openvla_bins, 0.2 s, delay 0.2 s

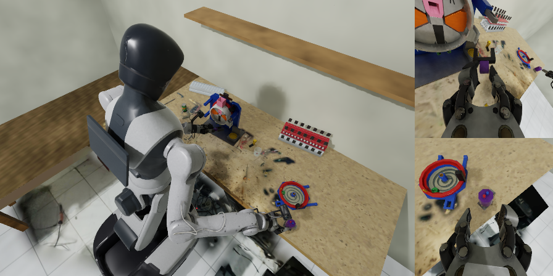R 392 438 1052, 84 21 49, 16 77 -61, 63. L 34 -54 1350, 95 3 30, 26 38 -89, 20. Camera 1164, 0 -63 -77

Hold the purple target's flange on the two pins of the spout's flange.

128 128 128 128 128 128 133 128 128 128 128 128 128 0
